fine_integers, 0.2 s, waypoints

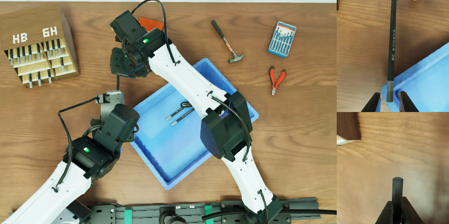R 416 137 122, 11 49 -87, 1 -87 -49, 7. L 265 137 144, 65 2 -76, 3 -100 0, 17. Camera 30 30 885, 32 -4 -95, -3 -100 3
41584,13669,12189,-26238,247,-1478,730,26506,13697,14370,-29388,-378,-10856,1743

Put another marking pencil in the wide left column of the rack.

41572,13622,12244,-26208,90,-1543,0,26706,13690,12370,-29473,-91,-10549,1686
